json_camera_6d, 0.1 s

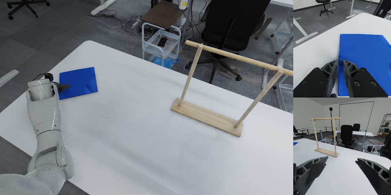R 465 272 463, 7 -63 78, 100 7 -3, 79. L -468 -50 983, -19 -12 98, 96 -22 16, 9. Camera 787, 0 -59 -81
{"right": {"position": [0.465, 0.272, 0.463], "rotation": [0.034, -0.776, -0.629, 0.997, 0.069, -0.032], "gripper": 0.079}, "left": {"position": [-0.468, -0.050, 0.983], "rotation": [-0.196, -0.968, -0.157, 0.963, -0.221, 0.156], "gripper": 0.009}}

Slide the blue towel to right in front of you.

{"right": {"position": [0.465, 0.272, 0.463], "rotation": [0.034, -0.776, -0.629, 0.997, 0.069, -0.032], "gripper": 0.079}, "left": {"position": [-0.436, -0.033, 0.968], "rotation": [-0.130, -0.981, -0.142, 0.984, -0.145, 0.106], "gripper": 0.000}}
